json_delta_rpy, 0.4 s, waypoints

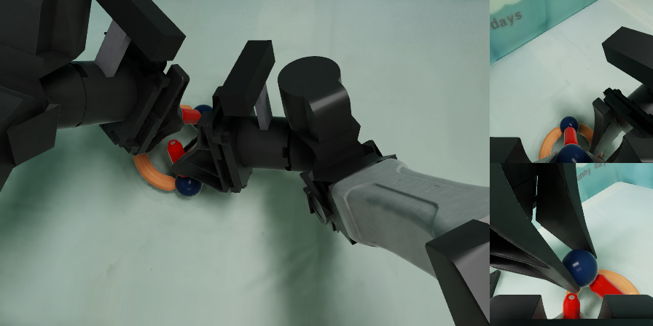R 248 73 48, 8 94 -32, 87 -22 -44, 14. L 288 94 102, 44 -55 -71, -70 -70 11, 30. Camera 85 -15 649, 28 3 -96, 9 -100 0

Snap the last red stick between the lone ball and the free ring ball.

{"right": {"position": {"x": -0.2, "y": -2.3, "z": -1.4}, "rotation": {"roll": -0.2, "pitch": 1.1, "yaw": -0.4}, "grip": 0.00}, "left": {"position": {"x": -7.6, "y": 0.8, "z": -5.4}, "rotation": {"roll": 0.4, "pitch": 1.8, "yaw": 0.7}, "grip": 0.00}}
